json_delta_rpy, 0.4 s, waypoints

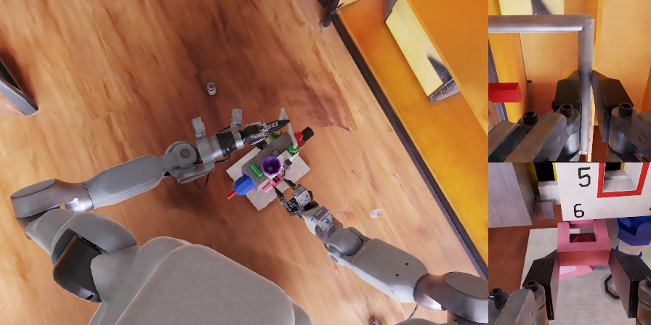R 358 3 152, 33 79 -52, 92 -39 -2, 36. L 475 62 365, 74 -67 0, 0 0 100, 10. Camera 122 3 1427, 19 10 -98, 46 -89 0

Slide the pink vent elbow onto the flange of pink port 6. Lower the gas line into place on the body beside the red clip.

{"right": {"position": {"x": 4.2, "y": 7.7, "z": 0.7}, "rotation": {"roll": 0.1, "pitch": -0.2, "yaw": -0.1}, "grip": 0.00}, "left": {"position": {"x": 0.5, "y": -0.4, "z": -5.0}, "rotation": {"roll": 0.0, "pitch": 0.0, "yaw": -0.2}, "grip": 0.00}}
